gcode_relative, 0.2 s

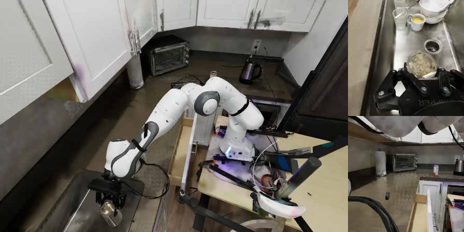R 479 640 178, -9 64 -76, 99 15 1, 65. Camera 97 784 1030, 27 -69 -67, -93 -37 0

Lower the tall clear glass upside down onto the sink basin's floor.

G91 G1 X-0.3 Y-0.1 Z-14.9 A-0.2 B-0.1 C0.1 S24.4
